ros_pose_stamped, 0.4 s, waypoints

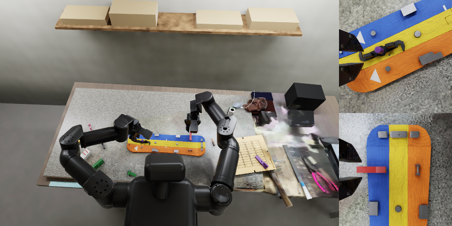R 507 -157 77, -7 0 -100, 2 100 0, 26. L 429 215 75, 6 3 -100, -90 43 -4, 20. Camera -151 -37 1344, 53 2 -85, 5 -100 0
right_pose: {position: {x: 0.5069, y: -0.1575, z: 0.0766}, orientation: {x: -0.010, y: -0.999, z: 0.000, w: 0.036}}
right_gripper: {position: 0.0260}
left_pose: {position: {x: 0.4294, y: 0.2147, z: 0.0752}, orientation: {x: -0.536, y: 0.844, z: -0.002, w: 0.035}}
left_gripper: {position: 0.0202}

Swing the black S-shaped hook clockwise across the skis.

right_pose: {position: {x: 0.5067, y: -0.1573, z: 0.0766}, orientation: {x: -0.010, y: -0.999, z: 0.000, w: 0.036}}
right_gripper: {position: 0.0271}
left_pose: {position: {x: 0.4305, y: 0.2049, z: 0.0694}, orientation: {x: -0.652, y: 0.758, z: -0.002, w: 0.000}}
left_gripper: {position: 0.0198}
